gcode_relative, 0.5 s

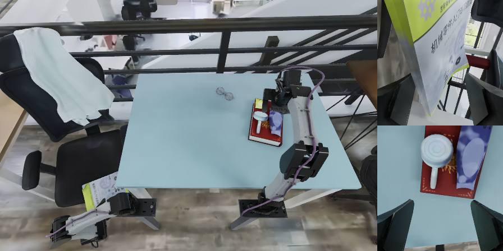R 396 -357 226, 52 -8 -85, -14 -99 1, 82. L 76 557 -300, 88 39 -28, 25 13 96, 70. Camera -181 30 974, 55 1 -84, 1 -100 -1

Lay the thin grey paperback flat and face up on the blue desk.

T1 G91 G1 X-54.7 Y7.5 Z22.7 A0.3 B1.9 C2.2 S82.6
T2 G91 G1 X6.6 Y1.9 Z0.0 A0.0 B-0.1 C-1.2 S70.0
